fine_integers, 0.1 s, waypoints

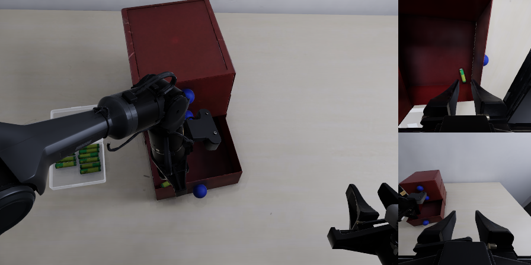R 175 -286 244, 91 8 -41, 8 -100 -2, 41. L 263 5 68, -12 -7 -99, -94 -32 13, 26. Camera 14 -19 722, 46 -3 -89, 3 -100 5
17490,-28572,24405,-25900,-851,-16728,4112,26297,496,6752,24540,-17567,-849,2592

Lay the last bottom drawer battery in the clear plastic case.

17467,-28553,24329,-25876,-697,-16634,4202,26503,302,3552,24546,-17545,-1182,2556
